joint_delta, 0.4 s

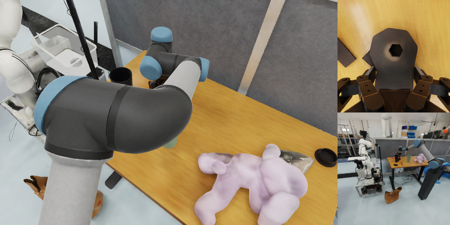R joints -160 -36 62 -116 -90 -53, 703 398 33, 0 0 -100, 96 -29 0, 64. Camera 164 -8 760, 49 35 -80, 57 -82 -1

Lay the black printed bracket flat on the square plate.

R509491529480500509460
